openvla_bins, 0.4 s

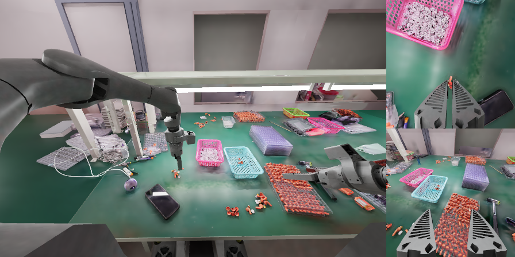R 448 192 564, -18 27 95, 97 -13 22, 118. L -72 211 715, 6 87 49, 26 46 -85, 12. Base. Camera 570, -1 -88 -47

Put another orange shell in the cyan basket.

128 128 128 128 128 128 252 129 128 126 127 128 128 0 128 128 128
